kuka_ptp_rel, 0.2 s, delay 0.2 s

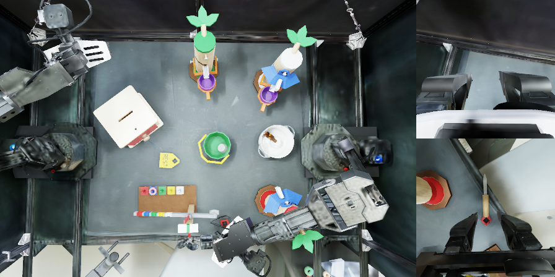R joints 30 30 -7 -162 -76 59, -280 -117 57, -19 -28 -94, -83 55 0, 45. L joints 41 -20 33 41 60 -76, 295 310 208, 64 12 -76, 18 -98 0, 34. Camera 2 -3 852, 6 -3 -100, 0 -100 3

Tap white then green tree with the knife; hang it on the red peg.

R: PTP_REL {A1 0.65, A2 0.78, A3 2.98, A4 0.36, A5 3.57, A6 -0.51}
R: GRIP(46.5)
L: GRIP(34.2)
